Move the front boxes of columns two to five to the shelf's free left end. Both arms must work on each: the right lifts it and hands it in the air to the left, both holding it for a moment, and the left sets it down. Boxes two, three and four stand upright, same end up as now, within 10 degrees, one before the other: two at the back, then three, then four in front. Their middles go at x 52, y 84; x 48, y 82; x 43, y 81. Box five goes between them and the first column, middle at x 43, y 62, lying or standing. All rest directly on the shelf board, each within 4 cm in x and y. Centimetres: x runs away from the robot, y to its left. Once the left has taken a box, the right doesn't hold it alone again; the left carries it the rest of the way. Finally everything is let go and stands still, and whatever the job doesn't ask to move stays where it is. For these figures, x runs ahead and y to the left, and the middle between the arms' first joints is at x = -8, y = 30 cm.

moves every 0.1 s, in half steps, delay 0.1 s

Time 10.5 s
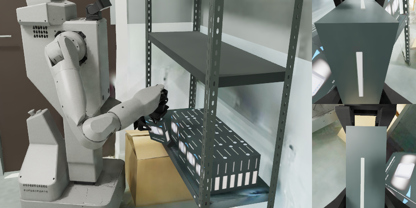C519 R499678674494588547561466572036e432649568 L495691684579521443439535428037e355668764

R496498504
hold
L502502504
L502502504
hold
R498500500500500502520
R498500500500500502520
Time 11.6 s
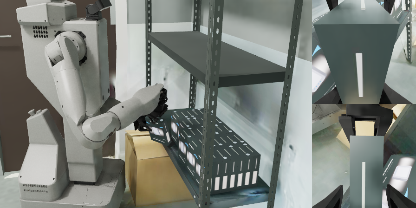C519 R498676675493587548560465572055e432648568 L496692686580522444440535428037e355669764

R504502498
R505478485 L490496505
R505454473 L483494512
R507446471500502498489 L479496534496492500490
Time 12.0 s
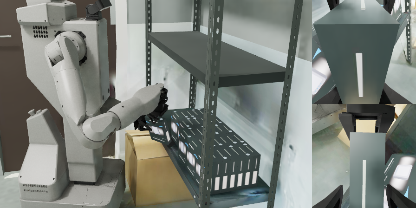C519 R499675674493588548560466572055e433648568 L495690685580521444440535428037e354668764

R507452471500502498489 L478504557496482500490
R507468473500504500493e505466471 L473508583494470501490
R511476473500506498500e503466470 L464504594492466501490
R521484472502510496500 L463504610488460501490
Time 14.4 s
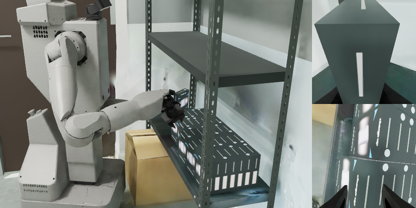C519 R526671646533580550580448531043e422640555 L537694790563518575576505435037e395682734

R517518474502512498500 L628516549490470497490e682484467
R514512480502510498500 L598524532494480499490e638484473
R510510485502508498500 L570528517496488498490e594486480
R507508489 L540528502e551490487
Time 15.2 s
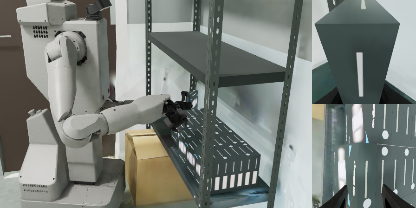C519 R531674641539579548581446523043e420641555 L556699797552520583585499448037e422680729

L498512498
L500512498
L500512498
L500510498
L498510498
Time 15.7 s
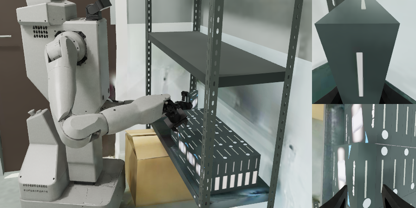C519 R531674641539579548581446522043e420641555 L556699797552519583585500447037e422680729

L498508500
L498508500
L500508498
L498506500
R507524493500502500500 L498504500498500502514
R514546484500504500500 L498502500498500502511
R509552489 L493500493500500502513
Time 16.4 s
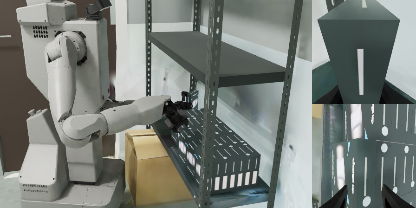C519 R532676639540578547581445521043e419641555 L556700797552520583585500447042e421680729

R502540500 L492488485502500498506
R495532509 L483484470
R493528509 L475478456
R493520507 L475480456
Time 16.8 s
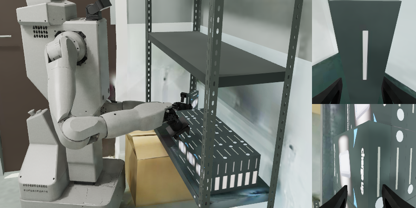C519 R534683637541578547581445520043e418643556 L553700794552521583585501447051e419680727

R490518503 L478486464
R490516503 L488488483
R490516503 L496486496
R490516503 L500486502
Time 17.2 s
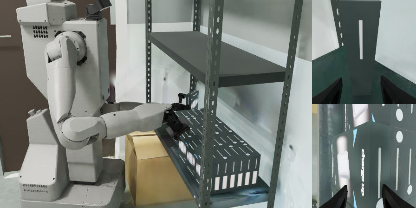C519 R534683637543577547580443520043e417643556 L550700787552522582584501446051e415680724

R490516503 L500486502
R490516503 L500486502
R490516503 L500486502
R490516503 L500488502
R490516503 L500494500
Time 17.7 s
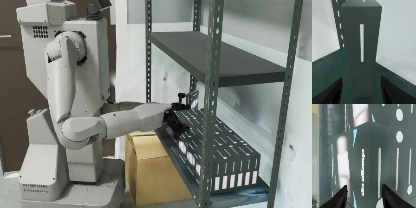C519 R534683637543577547580443520043e417643556 L550699788552521583585500447051e415680724

R490516503 L500496500
R490514503
R490516503
R478526500501500494500 L485498490502506500521
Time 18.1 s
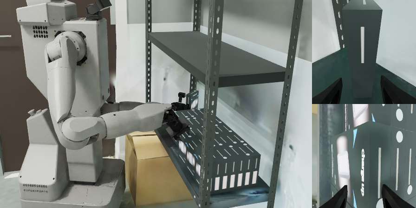C519 R534683637543577547580443520043e417643556 L550698788552521583585500447051e414680724

R466534498504500483500 L469496477502512502521
R441540496508498477500 L444500462504520504512
R428540487505498475500 L427506453506524503500
R425536490505498475500 L412506447508530503500
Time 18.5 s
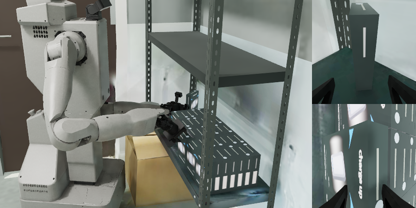C519 R531684637557565550568428515043e408642553 L544696782560519578579501439071e404681725

R439536492503498490500 L438508468504520504500e408498540
R439534492503496490500 L432502467506522503500e401494555
R451506491 L423494458508528501500
R455484497 L410488445510534501500
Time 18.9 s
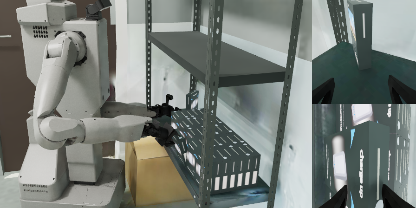C519 R523685635567552553555417512044e397638548 L532696773571517568568505427071e384680731

R476486497497498508508 L397502434509536505500e361464571
R496486502500500500508 L392502431511538505500e362454583
R513488507498500504505 L392496431512542503500e367446592
R521486510497500510500 L392494427512544503500e375438590
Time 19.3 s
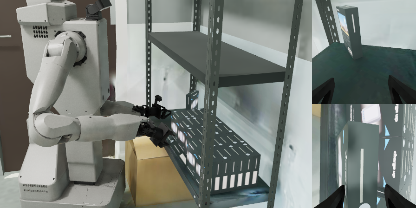C519 R517685633564557552559420515050e395635546 L517695761584514552552509415071e363674741

R521490512495500525500 L396496414513546505500e385434589
R517498510494500535500 L399496404513550505500e399430589
R519506510492500539500 L413496403513550505500e421436589
R522510514492500539500 L426496409513548505500e447446588
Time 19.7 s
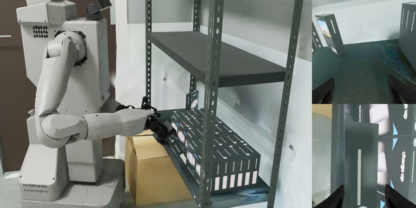C519 R519686634550572549574436519051e402637548 L500693745595512527525516405071e346665755

R522508516492500535500 L450498425510540503500
R522502516493500531500 L469494437508534501500
R515496512498500516470 L483494456506524501500
R511492509500500502470e509512511 L487496467504516502500
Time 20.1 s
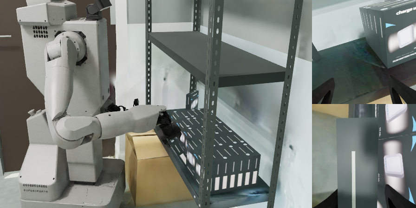C519 R521689635530585543588458523045e413641553 L491692730599513502498523403071e339657768

R501498506502500498483e497508506 L492500485502508500500
R493504507502500502485 L495504492e506498519
R496502504500500502485 Le508500517
R496500504500500500485
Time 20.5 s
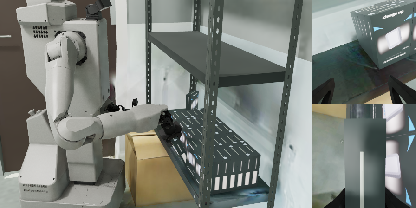C519 R522689635530585544588458522037e414642554 L489691726599513496493524403071e340657771

R498498504
hold
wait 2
R492488499 L497498488502506502500
R486474497 L496498478504512502500
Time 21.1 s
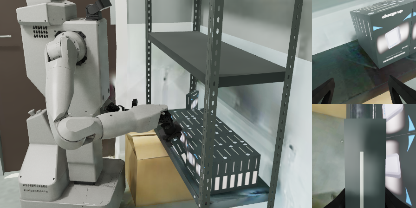C519 R522689636530585543588458522037e414642554 L489692726599514496492524403071e340656773

R464464498 L492498461506520501500
R452456485500498500490 L493492450506526499500
R449454511500484500490 L496490438506532499500e539500560
R446462540498470500490 L499490434508534499500e551506563
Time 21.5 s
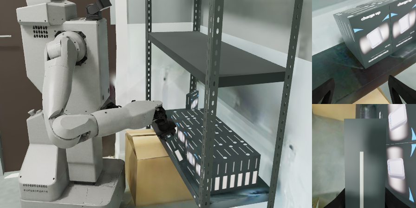C519 R513684635526586544588460525037e411639551 L487692717597516482478527406071e343656778

R466470582498458500490 L506490427512538499500
R489472606500452500490 L512488424510536499500
R506472616500450500490 L518488418508534499500
R510468618502452500490 L523488417508532499500
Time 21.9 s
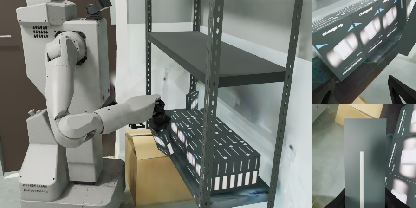C519 R504682649508588546579466552037e417640554 L487691702589519458454531417071e353658787

R512468599502458500490 L527490433508526497500
R511472587502464500490 L527492449506520497500
R493482565502480500490 L529502467504510500500
R479486546502494498490 L532506475
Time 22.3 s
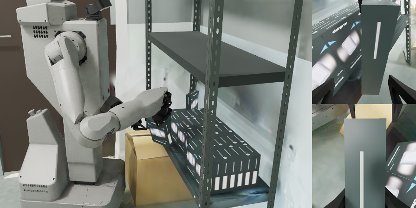C519 R503678668493588546562467572037e431646565 L491689688580520444440534427071e364664787

R477490531 L529504485502498500483
R480496516 L521500486500500498483
R493496509 L509500491500500498460
R499494506 L506502495500500500468
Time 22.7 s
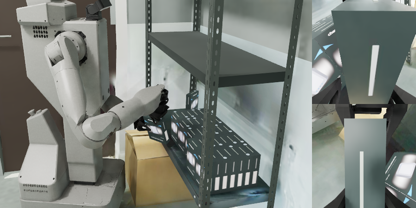C519 R499677673493588546561467572037e433648568 L495690685580521443440535428047e368667785

R500494502 L504498500500498500482
R502494502 L506496501500498498486
R500496502 L506498501500498498486
R500494502 L506496501500498500486
R500496500 L504498502
L504498502
L504500504
L502500504
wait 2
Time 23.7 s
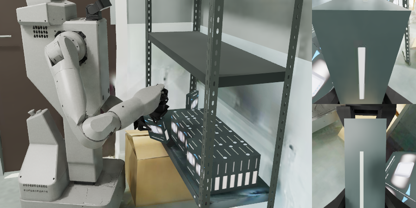C519 R500677673494588547561466572037e433648568 L495691684579521443439535429037e368667784

hold
R498500502500500500519
R498500502500500500519
R502502500500500500515
R507506493 L493490487496504496490
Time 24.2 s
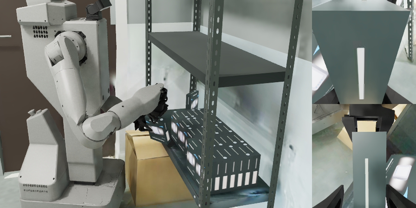C519 R498676674493588548560465572053e433648568 L496693687581523446441535428037e368667784

R506506495 L493488489496504496490
R504504496 L497494494
R502502498 L498498496
R503478486 L490498505
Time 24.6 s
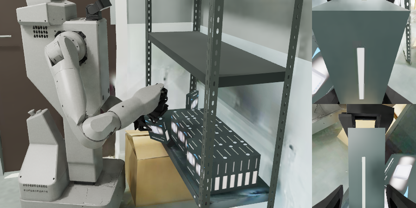C519 R499676674493588548560466572054e433647567 L495692685580521444440535428037e368667784

R503456476 L483496510
R512440461500502498489 L482496536498492500490
R515436454500504496489 L480504558498482500490
R521460450500508496494 L475506589494470501490
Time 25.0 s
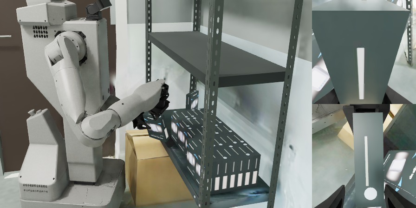C519 R501668669494587548561465571046e433644564 L494690689582519447444535425037e364665785

R527486449502512498500e486464461 L464508602492464501490
R529502449502514498500e480468464 L464508620490458501490
R532506444502516496500 L467510626488454501490
R535506448502516496500 L479510629486450499490
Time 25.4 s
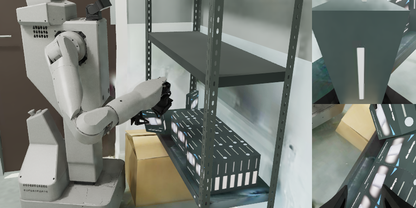C519 R506664660500587550565462566043e431638558 L489690712594516470467531411037e350657785

R531510447502516496500 L489510628488450499490
R531512449504516496500 L511506628488448499490
R529514447502516498500 L524508628488446499490
R531514447502516498500 L543508620486448497490e514536440
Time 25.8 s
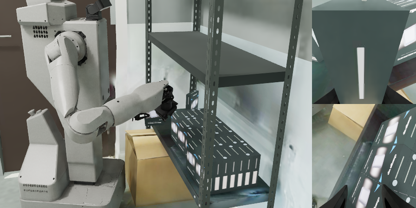C519 R513665650509585551570458557043e426636554 L489691740599514506503523403037e340654777

R531512449504516496500 L556508615486448497490e537550436
R529514449504516498500 L576502607490450497490
R527516447502514498500 L585498606489450495490
R529516449502514498500 L596502590487454495490
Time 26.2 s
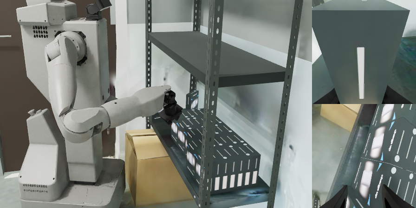C519 R520667641518584551575455548043e422634551 L500693764590515541539514409037e347663764

R529514449502516496500 L602502590489454495490e623576389
R529516449502516496500 L610502593489452495490e648572382
R527518449504514498500 L617502600487446495490e675566381
R529518449504514498500 L623504600486444497490e696556395
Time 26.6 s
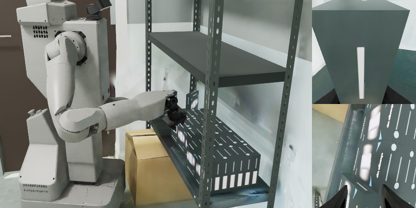C519 R526669631526582551578451540043e419632549 L515693780577516562562508422037e365675749

R529518449502514498500 L630504607486442497490e717544403
R527518449502514498500e486508501 L631506595486448497490e714532415
R529518449504514496500e486508501 L631510581488456497490e709520426
R524522457504514498500 L617516560490466497490e681510439
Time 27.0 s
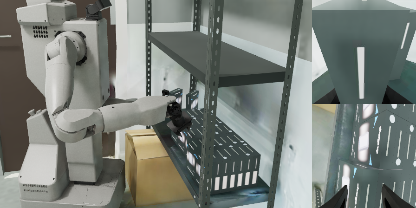C519 R533671620534580549580448530043e417632548 L527695792562518576577504436037e386681738

R518522464502510500500 L603520541492476499490e652502450
R515516472502508500500 L575526524494484499490e609498462
R513510474502508498500 L547530509496492498490e566496475
R508506485 L520526498
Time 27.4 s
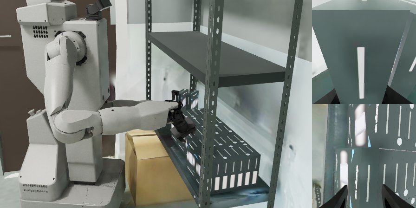C519 R537674614538579548581447524043e416633548 L541699799552521583585501447037e405682732

R505506489 L504522498
R503504494 L500520500
L500512502
L500510502
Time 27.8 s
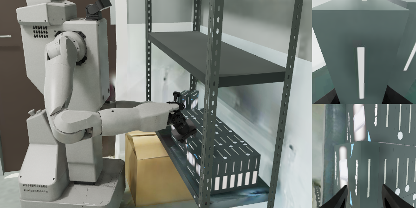C519 R538675612539579548581446523043e415633548 L542700798552520583585499447037e408682730

L500510502
L498512500
L498510502
L500508502
L500508500
L498506500
L498506500
L500506500
L500506500
L500504500
R510520495500504500500 L500502500500500500514
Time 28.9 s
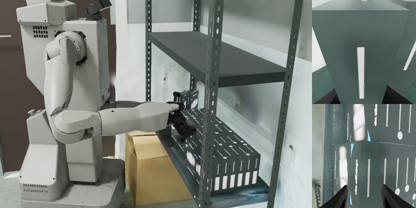C519 R538675612539579548581446523043e416633548 L542700798552520583585500447037e408682730

R519542490 L500500500500500500511
R513548493 L495498494500500500513
R503542506 L493486487502500498506
R495534507 L483484470
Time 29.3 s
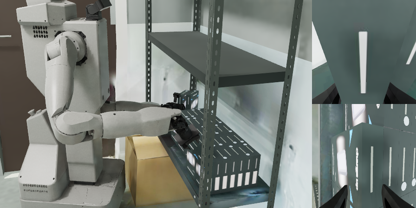C519 R542681608541579546582446520043e416635549 L542702798551522583585501447049e408682730

R492530505 L473482457
R492524501 L473484453
R492520499 L476486460
R492516501 L488488479
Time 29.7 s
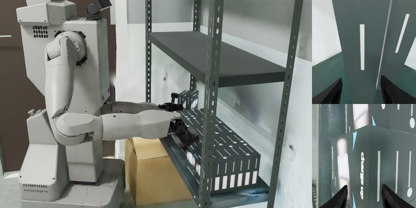C519 R542684610542577547580444520043e416636550 L538701791552521583585501447051e403681727

R492516501 L495488492
R492516501 L498490498
R492516501 L498490500
R492516501 L500488500
R492516501 L500488498
R492516501 L500492498
